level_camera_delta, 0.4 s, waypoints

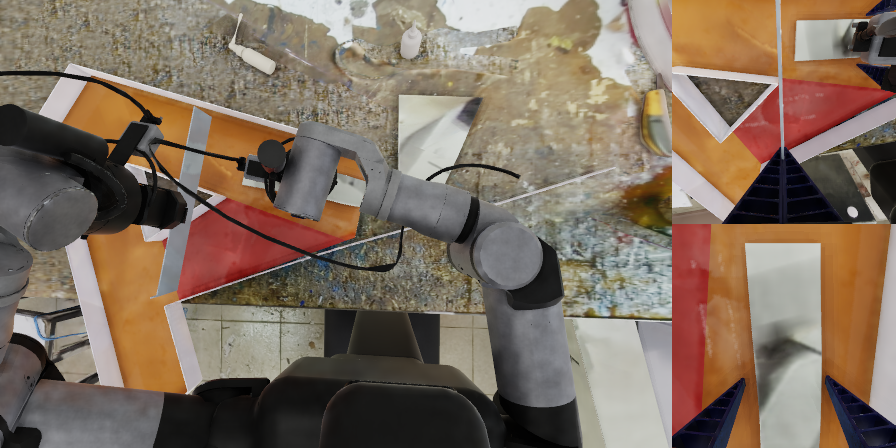R -156 761 89, -30 95 6, 21 1 98, 82. L -329 579 23, 1 100 0, 98 -1 -21, 2. Camera 782, -11 99 0, 99 11 0

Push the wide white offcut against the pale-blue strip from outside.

R510454499500501500500 L500500500499500499498
